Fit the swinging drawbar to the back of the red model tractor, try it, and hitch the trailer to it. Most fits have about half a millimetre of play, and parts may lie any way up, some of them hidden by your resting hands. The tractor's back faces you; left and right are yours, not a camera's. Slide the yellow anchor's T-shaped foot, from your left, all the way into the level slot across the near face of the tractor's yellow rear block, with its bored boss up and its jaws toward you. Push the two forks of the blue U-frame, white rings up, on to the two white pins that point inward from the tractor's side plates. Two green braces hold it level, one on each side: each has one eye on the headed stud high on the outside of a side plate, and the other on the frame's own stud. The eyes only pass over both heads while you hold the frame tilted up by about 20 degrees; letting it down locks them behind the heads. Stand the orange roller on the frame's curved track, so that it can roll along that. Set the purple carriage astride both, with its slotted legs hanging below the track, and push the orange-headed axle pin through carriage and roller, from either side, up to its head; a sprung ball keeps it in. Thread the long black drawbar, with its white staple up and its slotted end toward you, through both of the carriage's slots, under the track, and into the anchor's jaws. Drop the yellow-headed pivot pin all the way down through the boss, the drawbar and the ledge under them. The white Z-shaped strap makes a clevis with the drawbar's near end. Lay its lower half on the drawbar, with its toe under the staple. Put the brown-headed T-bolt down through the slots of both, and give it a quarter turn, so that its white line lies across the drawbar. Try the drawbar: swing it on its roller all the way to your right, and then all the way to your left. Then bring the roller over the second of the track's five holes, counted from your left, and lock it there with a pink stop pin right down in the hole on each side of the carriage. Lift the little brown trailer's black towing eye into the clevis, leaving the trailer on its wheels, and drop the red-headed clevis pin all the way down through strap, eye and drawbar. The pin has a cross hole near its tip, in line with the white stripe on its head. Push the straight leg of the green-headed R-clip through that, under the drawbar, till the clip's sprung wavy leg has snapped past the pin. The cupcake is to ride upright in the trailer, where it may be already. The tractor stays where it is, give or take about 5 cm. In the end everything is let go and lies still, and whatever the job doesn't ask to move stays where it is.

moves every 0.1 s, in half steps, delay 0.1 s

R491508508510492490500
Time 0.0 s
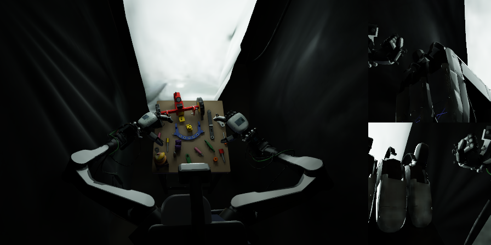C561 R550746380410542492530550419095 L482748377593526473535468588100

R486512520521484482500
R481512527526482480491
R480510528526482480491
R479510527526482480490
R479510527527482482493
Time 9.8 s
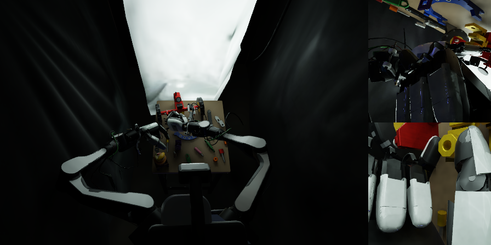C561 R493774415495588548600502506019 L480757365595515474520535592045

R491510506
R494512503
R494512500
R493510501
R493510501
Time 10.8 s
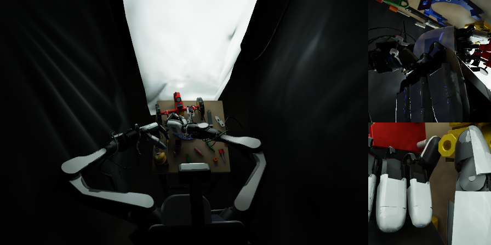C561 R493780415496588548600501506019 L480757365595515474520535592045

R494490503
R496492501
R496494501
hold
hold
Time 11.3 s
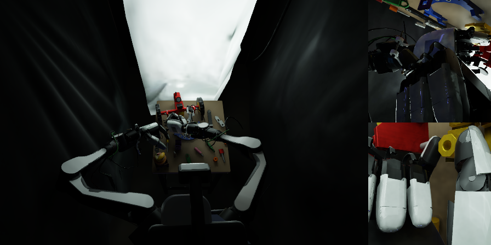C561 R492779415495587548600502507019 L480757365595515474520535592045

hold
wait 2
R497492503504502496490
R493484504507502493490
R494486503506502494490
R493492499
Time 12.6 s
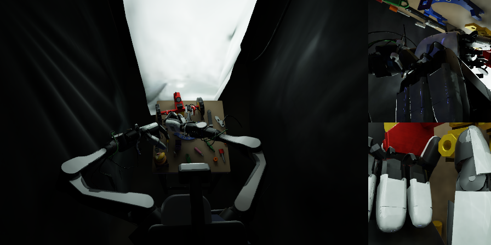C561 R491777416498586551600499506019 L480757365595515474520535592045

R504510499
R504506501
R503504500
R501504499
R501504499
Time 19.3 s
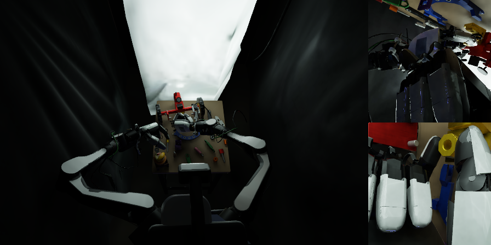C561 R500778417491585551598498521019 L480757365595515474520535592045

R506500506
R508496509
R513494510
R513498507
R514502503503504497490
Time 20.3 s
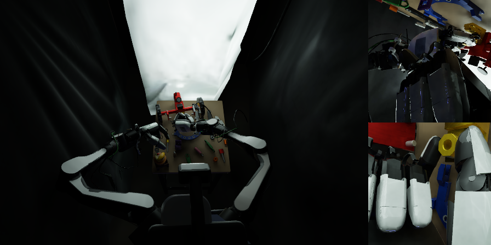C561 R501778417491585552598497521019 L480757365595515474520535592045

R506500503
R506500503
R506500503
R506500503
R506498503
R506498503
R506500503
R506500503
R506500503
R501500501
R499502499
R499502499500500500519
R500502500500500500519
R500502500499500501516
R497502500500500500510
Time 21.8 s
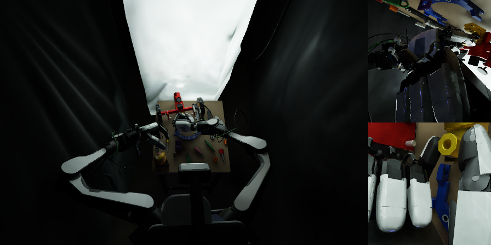C561 R502777417491585552598498521026 L480757365595515474520535592045

R496504499500500500507
R494504500499500499505
R496504499
R493504499
R494502497
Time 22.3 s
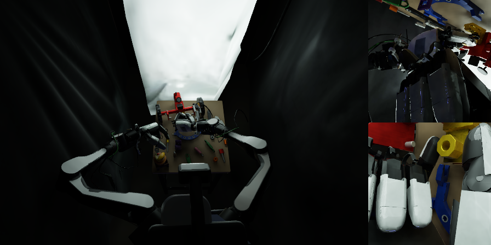C561 R502778417491585552598497521029 L480757365595515474520535592045

R496502499
R496502496
R496502496
R497500497
R497500497
R497500497
hold
R497500497
hold
R502500473 L508504506510512502500
R506500449 L517508511521522504500
R526502438493500501500 L522510517528528506500
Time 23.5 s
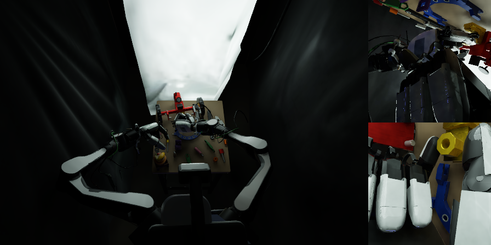C561 R502778413492585552598497520029 L480758366593521470524529593045

R542500440486500503500 L531510514528530503500
R565498461483502503500 L530508513524526502500
R579496478480504500500 L525506512520522503500
R579496489483504497500 L521506510517518503500
R579494492484504498500 L521506510518518502500
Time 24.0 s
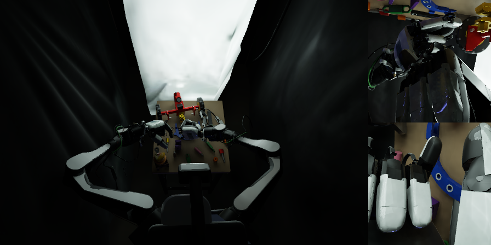C561 R515779404492592538598501519029 L485760369584532457542512590045

R579496487483506500500 L521506510520520503500
R572498485482504498500 L520506509518520502500
R575496488483506497500 L520504509518518502500
R578494491483506497500 L518506510520518503500
R579496492483508497500 L518506510520518503500
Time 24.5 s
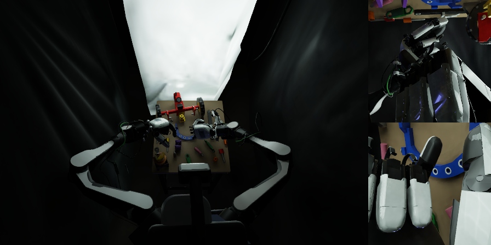C561 R531779400494597522599503514029 L488762371575544451555500584045

R581496491484508496500 L521506510518520502500
R582496490483508494500 L521508510518520502500
R575496488484506496500 L520506509518518502500
R576496489484508496500 L521506507518518502500
R579498487482508496500 L521506507520520503500
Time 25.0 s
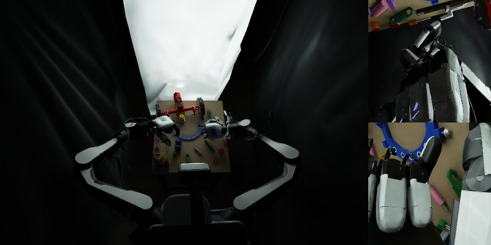C561 R548779396498600507600501508029 L491764373566554448567489573045

R575498488483508494500 L520506509518518502500
R547496496492506497500 L524506510523522503500
R518496502 L525508512527524505500
L530508513528528503500
L530510513525528503500
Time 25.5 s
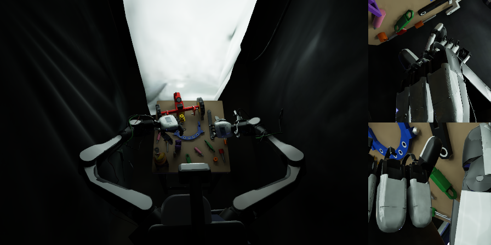C561 R559779395502600499600498503029 L495767376553568450580479556045

R496500499 L530510513527528505500
R496500499 L530510513528528503500
L530510510527528502500
L530510510525528503500
L530510510527528505495
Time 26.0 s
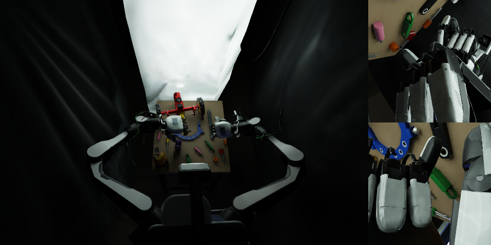C561 R559779395501600499600499503029 L500770379539582457591472530045

L531508512528528503495
L530510510527528502500
L530510510525530503500
L530512510525530503500
L531510512527530502500
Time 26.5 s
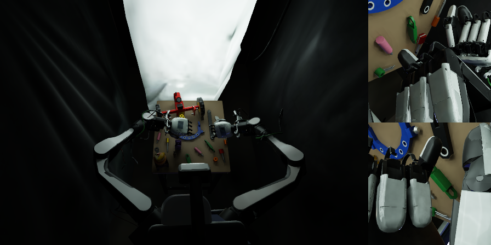C561 R558779395501600499600499503029 L505773383526593473596473498041

L530510510525530503500
L530510510525530503500
L531510512525530503500
L530510510524530502500
L530510510524530502500
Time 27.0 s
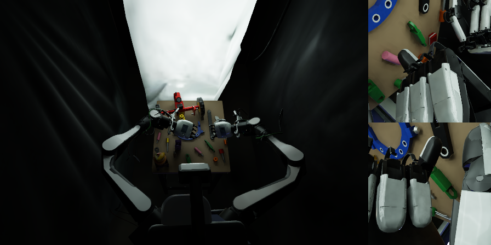C561 R558779395501600499600499503029 L510776386518598490593480469041

L530510510524530502500
L530512510523530503500
L531510509523532503500
L531510509523532503500
L531510509523532503500
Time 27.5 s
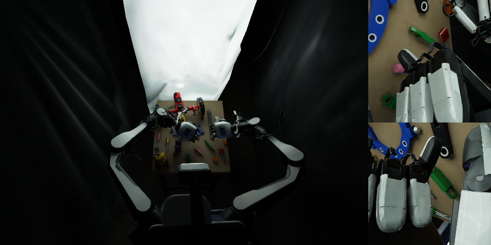C561 R558779395501600499600499503029 L515779389514599507582492443041

L523506506513520502500
L521506504510518502500
L520506506513520502500
L518506507514520503500
L518506504511518503500
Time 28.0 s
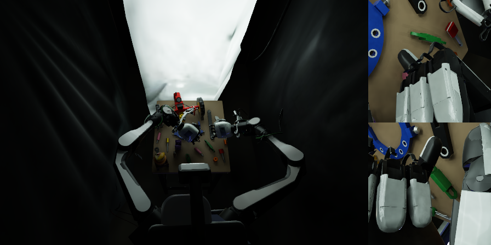C561 R558779395501600499600499503029 L519781390514598516571501430041

L518504504511518503500
L518506504511520503500
L516504504510516502500
L513502502504508501500
L508498500
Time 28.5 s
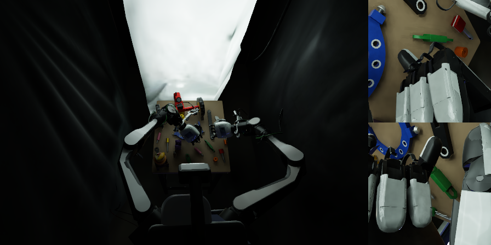C561 R558779395501600499600499503029 L521782392514597522563508423041

L506498500
hold
hold
hold
L501516499501500499500
L500530497
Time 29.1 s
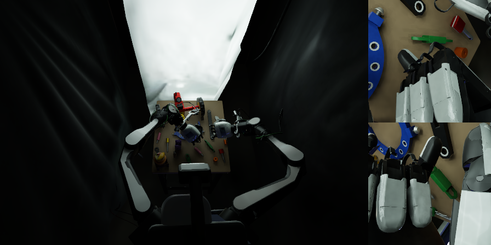C561 R558779395501600499600499503029 L522782392515596522562508422041

L499540496500498497500
L497538497
L499526499
L500520500
L501518499
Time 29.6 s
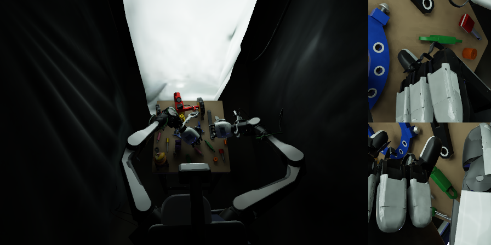C561 R558779395501600499600499503029 L522788391516596523563508423041

L501520499
L499520499
L500514500
L500510500500498500486
L500508500501498501486
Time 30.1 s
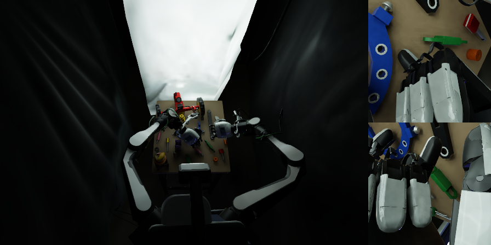C561 R558779395501600499600499503029 L522791391517596523563507423037

L499510499501498501486
L497510500501500501493
L497508500500500500476
L496508501499498501478
L494506500500498503483
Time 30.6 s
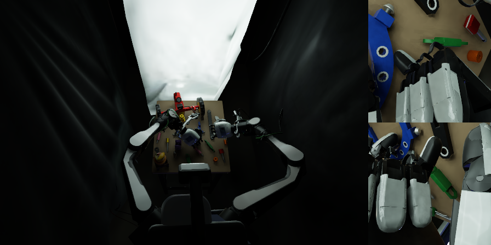C561 R558779395501600499600499503029 L522792391517596523563507423021

L496506499500500503483
L496506499500500503483
L494506500
L496506499
L497506500
L497506500
L496504499
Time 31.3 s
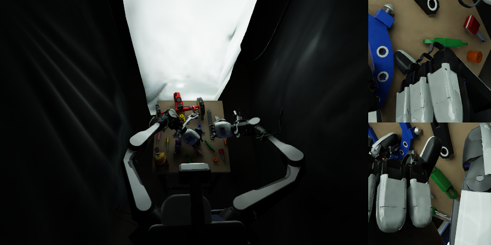C561 R558779395501600499600499503029 L522792391517596523563507423021

L497504500
L497504500
L497504500
L497504500
L497504500
L497504500
L497504500
L497504500
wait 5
L496474501
L494446503
L487432507506494497490
L483424517511486492490
L488438523511486489490
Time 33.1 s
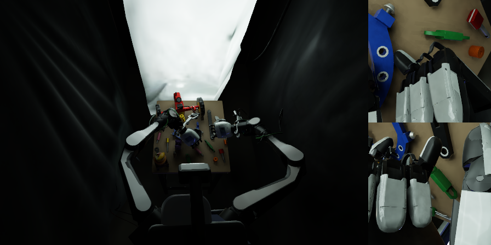C561 R558779395501600499600499503029 L519788391510596526566513426020

L494458520506492489490
L500474514503494489490
L504478513502494490490
L504478513503494492490
L507476510502496490490
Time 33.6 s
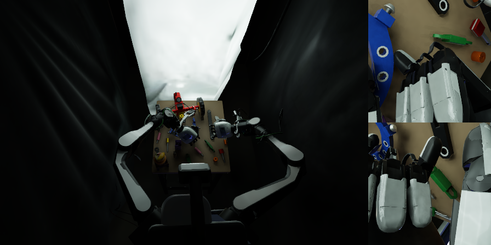C561 R558779395501600499600499503029 L515786394508595530570516431020

L513474507502498490490
L517474503500500489490
L518474502500500489490
L517474500499500490490
L516474502500500492490
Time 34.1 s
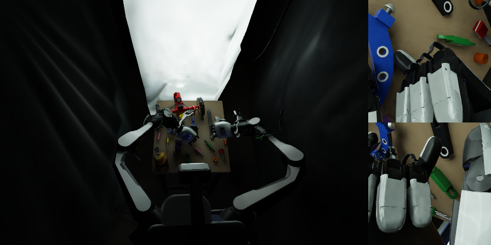C561 R558779395501600499600499503029 L515786395510595530571515431020

L514478503501502493490
L510486502
L503494500
hold
hold
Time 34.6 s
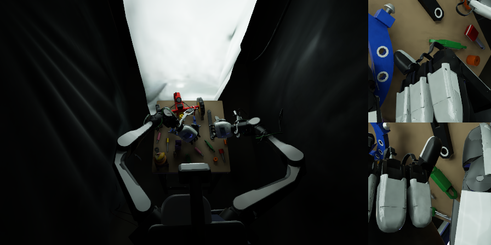C561 R558779395501600499600499503029 L516783395512594531571513431020

L497492503499498501490
L493486507497496503490
L496488507
L499494504
hold
hold
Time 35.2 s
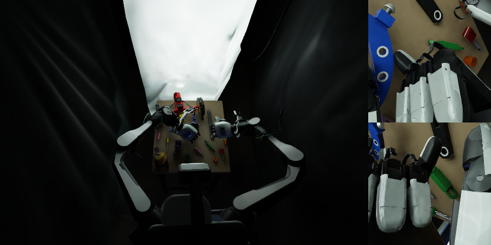C561 R558779395501600499600499503029 L516781396511595530572513432020

hold
L500506506497500500490
L503508511
L503508511
L503504511
L503500514
L500498520
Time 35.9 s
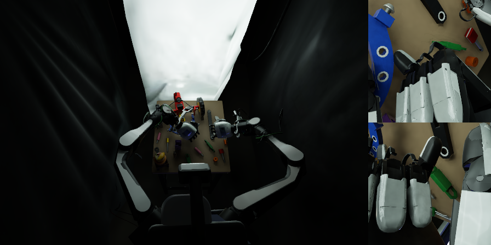C561 R558779395501600499600499503029 L515782398511596527572511432020

L501496518
L503496514
L503496511
L501496510
L501496510
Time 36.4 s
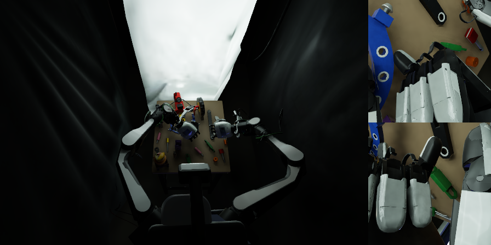C561 R558779395501600499600499503030 L516782398511596527571511430020

L501496510
L501496510
L501496510
L500496508
L500496508
L500498508
L499498507
L499498507
L499498507
L499498504
L499498504
L499498504
L499498504
L497500503
L497500503
L497500503
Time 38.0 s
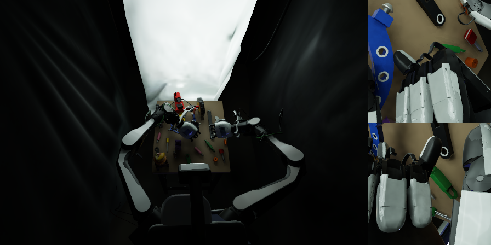C561 R558779395501600499600499503030 L516782399511595528571512431020

hold
L502506479494508500490
L502506479494508500490
L502508482494506500490
L504508484496504501490
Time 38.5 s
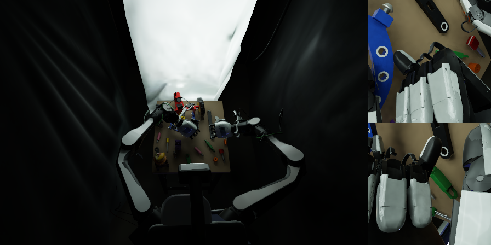C561 R558779395501600499600499503030 L515781402512594531573513432020

L503506489
L503504492
L503502494
L503502494
L501502496
L500502497
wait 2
L496498496501504501490
L493496493504508501490
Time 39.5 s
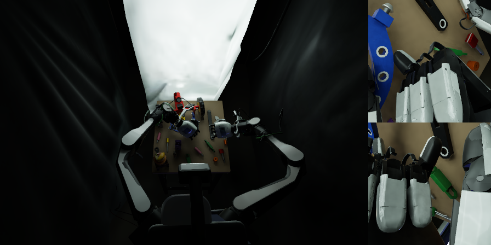C561 R558779395501600499600499503030 L515781400512595530572513431020

L497496494501506501490
L501496504
L504498507
L504500507
L501500507
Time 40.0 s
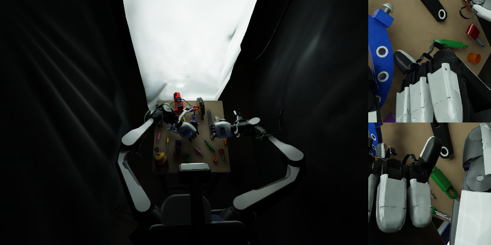C561 R558779395501600499600499503030 L515782398511595529569513429020

L500500508
L496498507
L494496506
L496494507
L499490507
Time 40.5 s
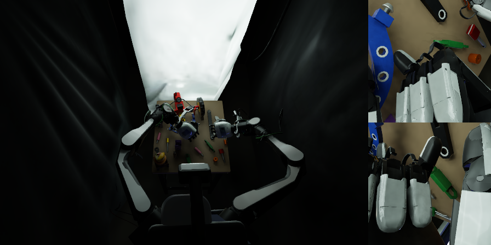C561 R558779395501600499600499503030 L515782398512595529569513428020

L500492511
L504492513
L503494511
L503494509
L501494510
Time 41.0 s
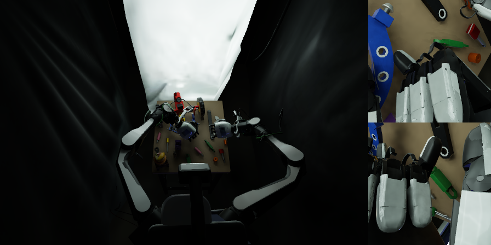C561 R558779395501600499600499503030 L515782399512595529569513429020

L501494510
L501494510
L501494507
L500496506
hold
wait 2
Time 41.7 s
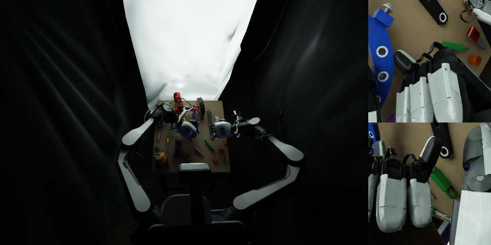C561 R558779395501600499600499503030 L515782400512595530569514429020

hold
L501498499501498499490
L503496500501496499490
L504496501
L503498506
L503498506
hold
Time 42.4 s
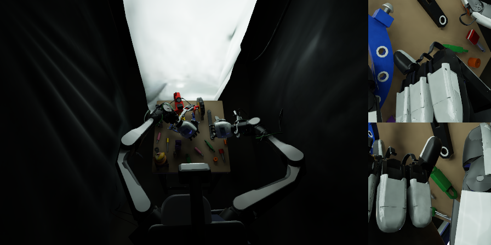C561 R558779395501600499600499503030 L515781400512595530571514431020

hold
hold
L499504499500502500490
L496508496
L497510494
L497510497497500500490
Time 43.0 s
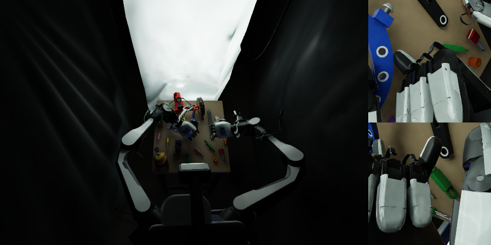C561 R558779395501600499600499503030 L515782400512594531570514430020

L499508499
L497506500
L497506500
L496506499
L496506499
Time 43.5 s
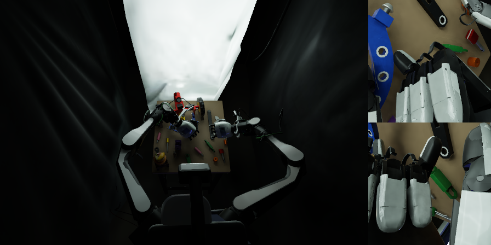C561 R558779395501600499600499503030 L515781400513595530570512430020

L497506500
L497506500
L497506500
L497506500
L497504500
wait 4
L499498504
L498494510
L500492514497502500490
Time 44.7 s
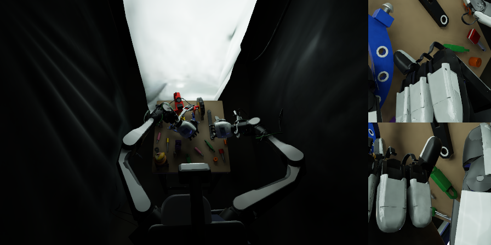C561 R558779395501600499600499503030 L515782401512595529570513429020

L503490517
L504488521
L506490511
L507490507
L506492506
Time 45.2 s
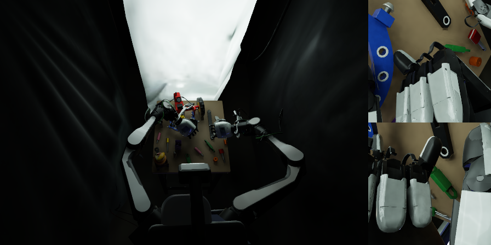C561 R558779395501600499600499503030 L514782402512596527569511429020

L506490506
L506490506
L506490506
L506492506
L504492504
L504492504
L504494504
L503494503
L503494503
L503494503
L503496503
L501496501
L501496501
L501496501
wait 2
L497510503513498504490
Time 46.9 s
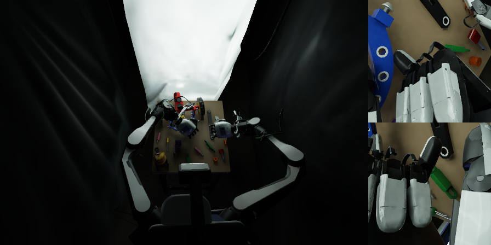C561 R558779395501600499600499503030 L515782403511595528569513428020

L494518506523498506490
L491520506524498507490
L491520506524498507490
L491520506527498507490
L493518504525500506490
